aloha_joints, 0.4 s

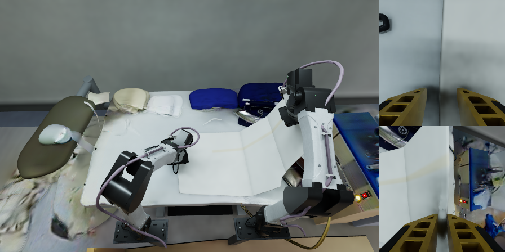R joints -7 88 106 -82 26 -18, 316 -350 317, 35 -47 -81, -1 -87 50, 9. L joints -30 97 51 -28 -12 -34, 305 102 23, 34 4 -94, 10 -99 -1, 34. Camera -100 45 887, 56 -1 -83, -2 -100 -1
[-0.532, 1.697, 0.893, -0.486, -0.203, -0.602, 0.36, -0.119, 1.540, 1.853, -1.427, 0.449, -0.308, 0.09]

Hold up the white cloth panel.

[-0.539, 1.700, 0.875, -0.484, -0.195, -0.623, 0.39, -0.118, 1.548, 1.847, -1.425, 0.440, -0.300, 0.00]
